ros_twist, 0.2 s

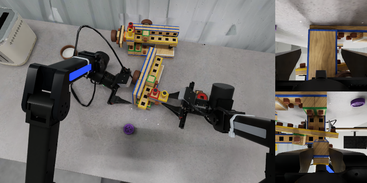R 351 -88 148, 24 93 -28, -97 25 0, 31. L 399 41 67, -22 -84 -50, 97 -24 -2, 85. Camera 134 1 757, 37 3 -93, 8 -100 0

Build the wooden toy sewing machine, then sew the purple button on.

right_twist: {linear: {x: 0.000, y: 0.000, z: 0.000}, angular: {x: 0.00, y: 0.00, z: 0.00}}
right_gripper: {position: 0.000}
left_twist: {linear: {x: -0.008, y: -0.025, z: -0.018}, angular: {x: 0.00, y: 0.00, z: 0.00}}
left_gripper: {position: 0.081}
